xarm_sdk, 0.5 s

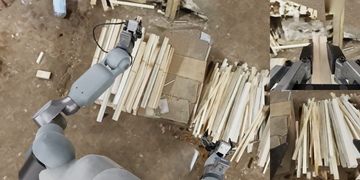R 431 -214 241, 83 12 -55, 15 -99 0, 101. L 688 385 313, 90 24 -37, 25 -97 -1, 20. Camera 125 41 1330, 24 16 -96, 55 -84 0
right.set_servo_cartesian([431.2, -213.6, 240.9, 179.9, -56.5, 8.5])
right.set_gripper_position(850)
left.set_servo_cartesian([687.5, 384.6, 312.8, -179.1, -68.5, 13.8])
left.set_gripper_position(168)

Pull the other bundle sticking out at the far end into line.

left.set_servo_cartesian([643.9, 373.1, 304.9, -180.1, -67.8, 14.6])
left.set_gripper_position(0)
